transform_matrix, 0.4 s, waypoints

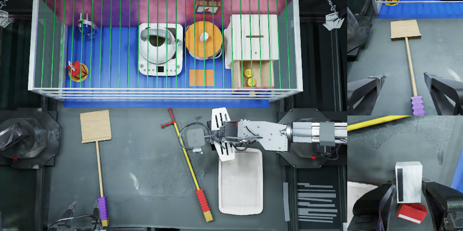R 8 -144 57, -4 22 -97, 99 15 -1, 34. L -197 241 112, 81 3 -58, 3 -100 -2, 53. Camera -1 -7 853, 9 -2 -100, 0 -100 2
right matrix: -0.141 0.989 -0.041 0.008 0.964 0.146 0.223 -0.144 0.227 -0.008 -0.974 0.057; gripper: 0.034
left matrix: 0.584 0.025 0.811 -0.197 -0.002 -0.999 0.033 0.241 0.812 -0.021 -0.584 0.112; gripper: 0.053

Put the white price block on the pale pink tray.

right matrix: 0.085 0.996 0.005 -0.076 0.971 -0.084 0.222 -0.226 0.222 -0.014 -0.975 0.060; gripper: 0.018
left matrix: 0.584 0.026 0.812 -0.197 -0.003 -0.999 0.034 0.241 0.812 -0.023 -0.583 0.112; gripper: 0.054
